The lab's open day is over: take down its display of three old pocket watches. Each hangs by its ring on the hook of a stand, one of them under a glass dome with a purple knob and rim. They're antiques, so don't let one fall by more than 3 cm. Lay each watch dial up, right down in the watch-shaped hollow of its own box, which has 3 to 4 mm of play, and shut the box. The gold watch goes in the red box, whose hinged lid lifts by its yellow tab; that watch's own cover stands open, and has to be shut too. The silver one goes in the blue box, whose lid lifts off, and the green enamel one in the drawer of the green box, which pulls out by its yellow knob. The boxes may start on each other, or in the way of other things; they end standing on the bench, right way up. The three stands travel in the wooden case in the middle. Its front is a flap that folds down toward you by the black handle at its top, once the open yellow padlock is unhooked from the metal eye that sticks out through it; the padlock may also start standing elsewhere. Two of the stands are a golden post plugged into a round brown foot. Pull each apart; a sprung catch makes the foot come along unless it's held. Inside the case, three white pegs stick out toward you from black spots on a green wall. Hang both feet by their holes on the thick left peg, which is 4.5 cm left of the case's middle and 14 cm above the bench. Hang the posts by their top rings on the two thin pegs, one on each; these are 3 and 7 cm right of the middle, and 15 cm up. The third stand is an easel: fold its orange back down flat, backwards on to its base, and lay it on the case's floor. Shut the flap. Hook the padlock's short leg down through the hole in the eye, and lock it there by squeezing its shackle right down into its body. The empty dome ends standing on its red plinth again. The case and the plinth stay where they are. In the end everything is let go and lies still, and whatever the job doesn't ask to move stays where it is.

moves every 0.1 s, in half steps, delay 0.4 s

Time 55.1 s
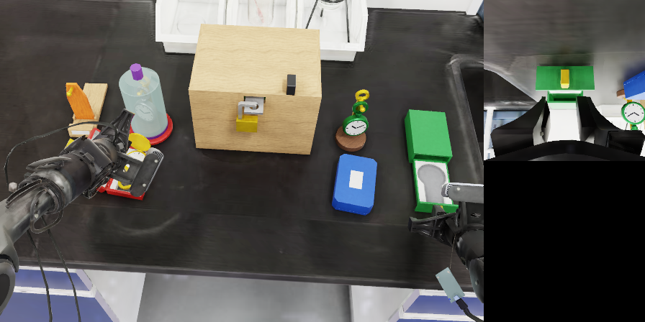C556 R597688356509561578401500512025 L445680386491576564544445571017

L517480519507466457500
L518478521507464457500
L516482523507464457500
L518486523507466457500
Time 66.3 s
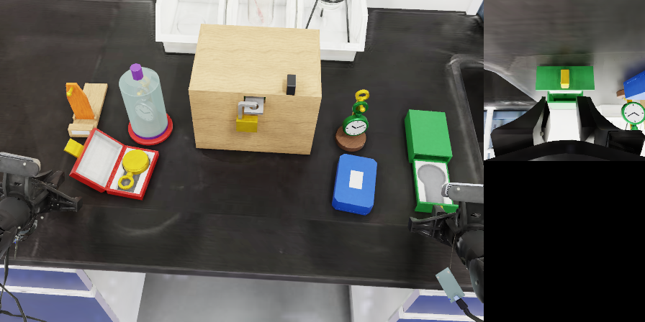C556 R597688356509561578401500512025 L416691378517551584402498521000

L498448532522500494500
L498444532522500494500
L498444532522500496500
L498444530522500496500
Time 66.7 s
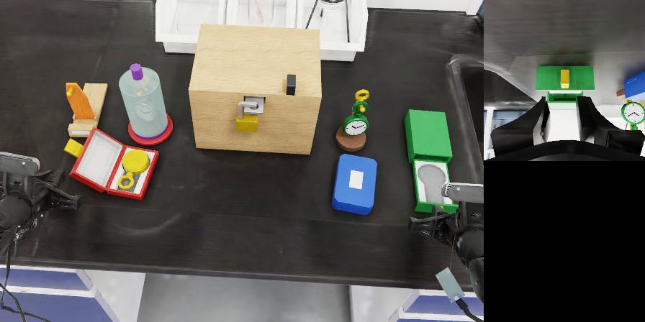C556 R597688356509561578401500512025 L416694380519551584402501522000

L498444530522500496500
L498452524518500497500
L497468516512498497500
L497480508506498498500
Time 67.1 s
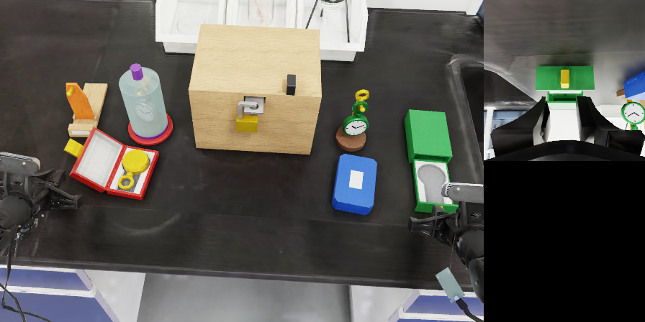C556 R597688356509561578401500512025 L416693381519550585402501522000

L498488504
L500492502
L500494500
hold
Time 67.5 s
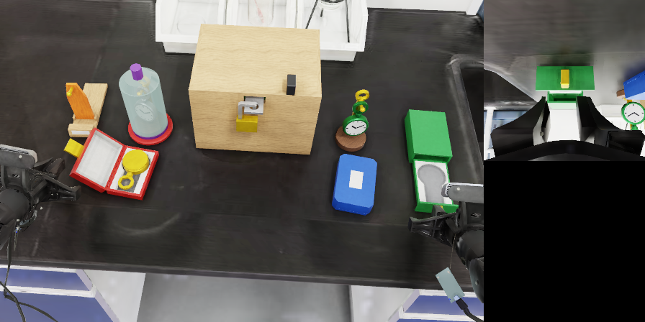C556 R597688356509561578401500512025 L416688384520543588403501522000

hold
hold
hold
hold
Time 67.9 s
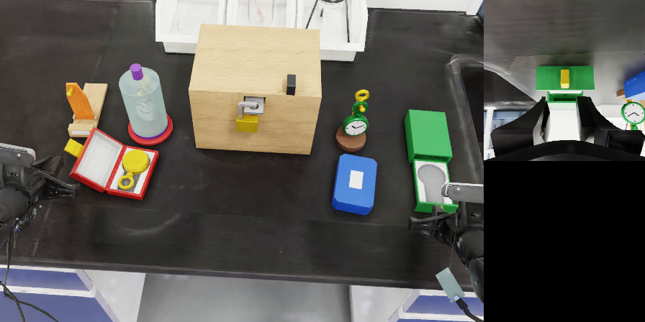C556 R597688356509561578401500512025 L416687384520542588402501522000

L505508514500502500500
L510516529502506500500
L511524543
L514536547
L516530531
L515522513
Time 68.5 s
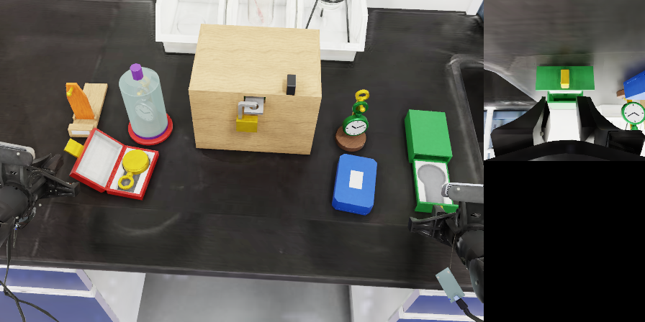C556 R597688356509561578401500512025 L415686387520541589402501522000

L522496498
L532472494496500502500
L543454491
L551444486498498500500
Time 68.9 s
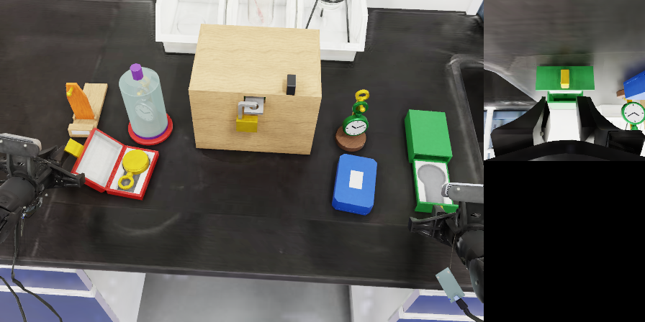C556 R597688356509561578401500512025 L416690392522540589403501523000

L555448484
L559456483498496498500
L563466483
L567476481
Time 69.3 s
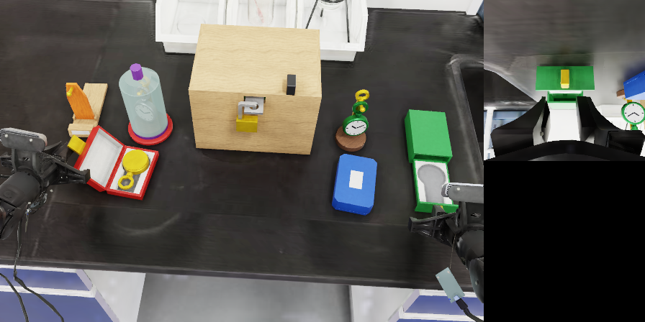C556 R597688356509561578401500512025 L421684392521541589403500523000

L571486479494498502500
L573494478494498502500
L575504478496498504500
L575512478496498504500
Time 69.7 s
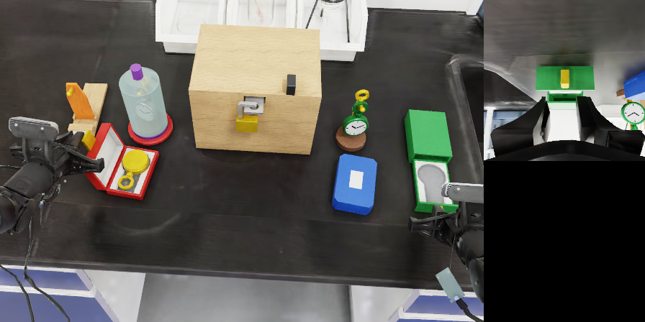C556 R597688356509561578401500512025 L430675391519539590402502520000

L575522478
L575528478496498504500
L571536479
L569544481
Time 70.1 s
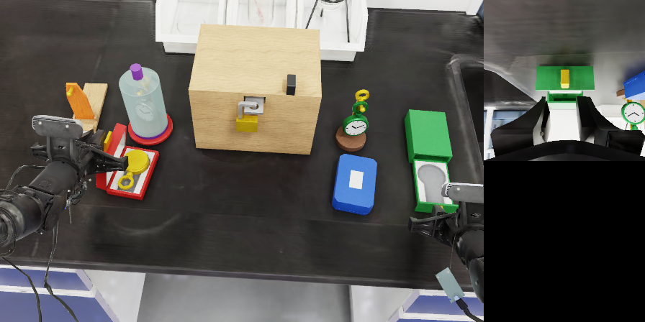C556 R597688356509561578401500512025 L442673388517539590402502518000

L563556483
L559562483496502504500
L541552487496502504500
L533548487496504506500
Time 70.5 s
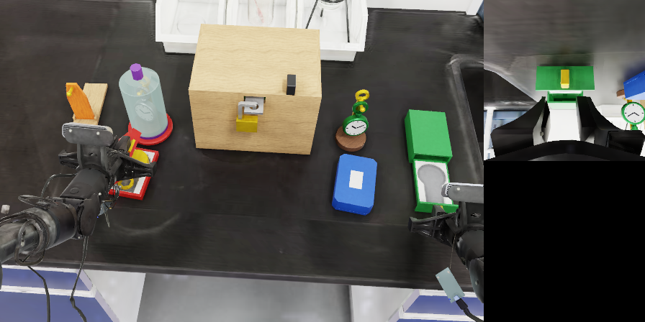C556 R597688356509561578401500512025 L453674386515539591401502516000

L527544490498504506500
L527542490498506506500
L527540490498506506500
L519530492498506506500
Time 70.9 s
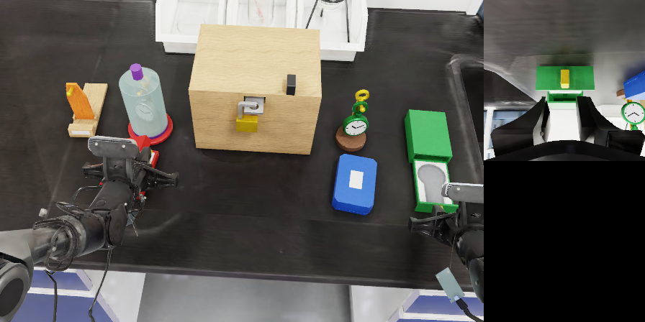C556 R597688356509561578401500512025 L460681384514540590401503514000

L517526493498506506500
L516526495498506506500
L518526495500506506500
L520528494500506506500
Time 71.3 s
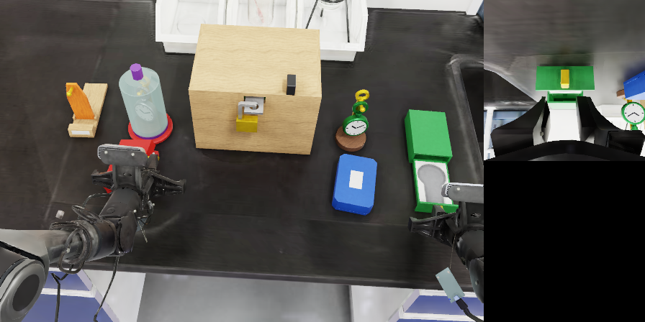C556 R597688356509561578401500512025 L462685384514540590401503514000

L520526494500506506500
L518520495500506506500
L514514497500506506500
L512508497500508506500
